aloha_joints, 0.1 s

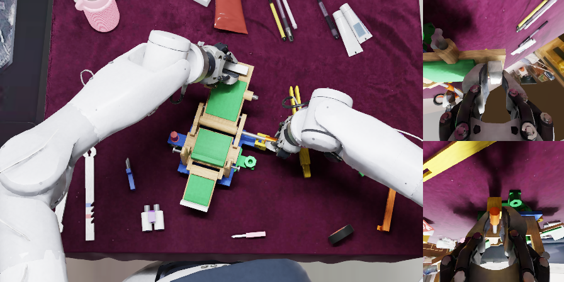R joints -18 -46 -5 -94 160 18 -61, 422 -121 92, 6 24 -97, -96 27 1, 14. L joints 14 -75 7 -57 -115 37 5, 574 -13 159, 29 -52 -80, 86 -23 46, 19. Camera 118 21 1326, 24 0 -97, 2 -100 0
[0.250, -1.306, 0.118, -1.001, -2.010, 0.654, 0.095, 0.15, -0.310, -0.808, -0.085, -1.643, 2.791, 0.323, -1.071, 0.11]

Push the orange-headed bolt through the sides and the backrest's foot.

[0.250, -1.306, 0.118, -1.001, -2.010, 0.654, 0.095, 0.00, -0.312, -0.830, -0.083, -1.631, 2.795, 0.314, -1.072, 0.00]
